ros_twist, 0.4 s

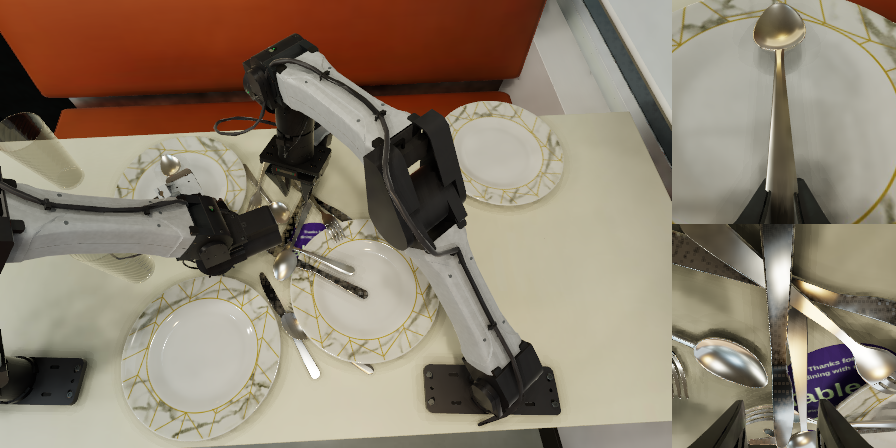R 317 -58 70, -24 7 -97, -31 -95 1, 36. L 291 128 37, 69 45 -56, 56 -83 1, 11. Camera -47 -145 688, 44 2 -90, 2 -100 -2

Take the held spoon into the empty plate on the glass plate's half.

right_twist: {linear: {x: 0.000, y: 0.000, z: 0.000}, angular: {x: 0.00, y: 0.00, z: 0.00}}
right_gripper: {position: 0.036}
left_twist: {linear: {x: 0.001, y: 0.001, z: -0.010}, angular: {x: 0.00, y: 0.00, z: 0.00}}
left_gripper: {position: 0.000}
